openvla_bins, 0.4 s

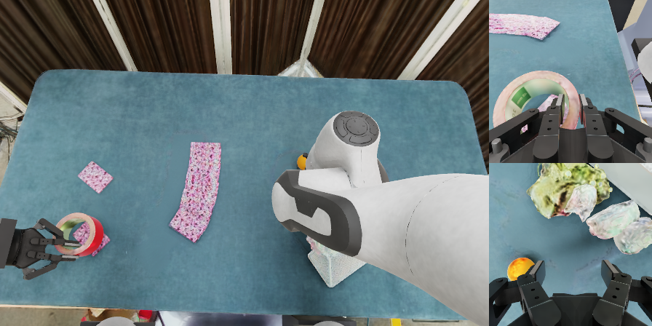R 166 62 785, -1 35 94, -39 86 -33, 68. L -406 205 734, 70 26 66, -1 94 -35, 18. Camera 846, 1 -35 -94

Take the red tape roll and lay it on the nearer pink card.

131 96 139 128 128 128 204 128 128 127 129 128 128 0
